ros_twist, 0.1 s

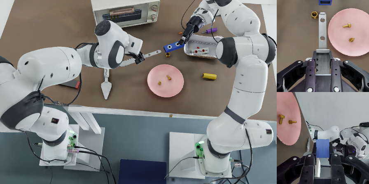R 462 -190 150, -85 52 -8, -5 7 100, 23. L 378 6 132, 20 -44 -88, -91 -40 0, 30. Camera -223 -1 1111, 38 1 -92, 7 -100 2

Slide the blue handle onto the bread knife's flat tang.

right_twist: {linear: {x: -0.005, y: 0.019, z: -0.001}, angular: {x: 0.00, y: 0.00, z: 0.00}}
right_gripper: {position: 0.000}
left_twist: {linear: {x: 0.000, y: 0.000, z: 0.000}, angular: {x: 0.00, y: 0.00, z: 0.00}}
left_gripper: {position: 0.000}
